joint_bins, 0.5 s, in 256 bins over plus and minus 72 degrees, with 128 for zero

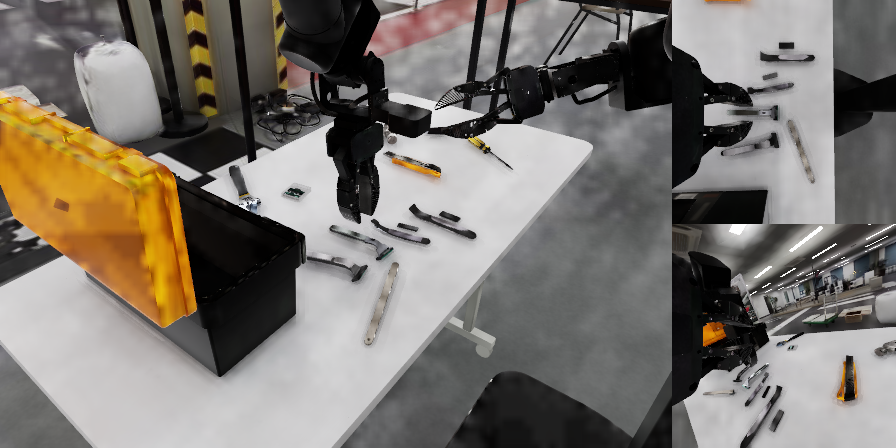R joints 37 -29 14 -123 -117 5 -7, 323 -92 201, 77 53 -36, -46 5 -89, 33. L joints -82 14 -129 -69 -17 -27 -44, 380 70 70, -10 1 -99, 3 100 0, 27. Camera -36 663 544, 51 -65 -57, -79 -62 0

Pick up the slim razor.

128 128 128 128 128 128 128 83 133 124 127 137 126 127 132 68
